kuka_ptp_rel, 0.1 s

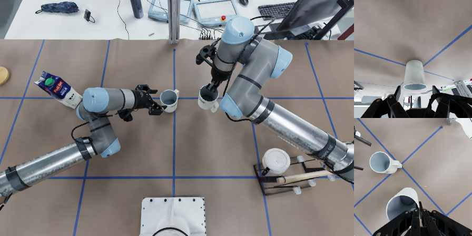R joints 47 -49 90 -97 120 5, 566 -184 154, 0 0 -100, 74 -67 0, 5. L joints -34 -124 -78 -156 -103 -199, 537 51 111, 35 -63 -70, 87 49 0, 88. Camera 192 -13 795, 35 -1 -94, -1 -100 1

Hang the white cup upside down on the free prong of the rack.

R: PTP_REL {A1 -0.09, A2 2.18, A3 -0.22, A4 -2.19, A5 -0.03, A6 -4.96}
R: GRIP(0.2)
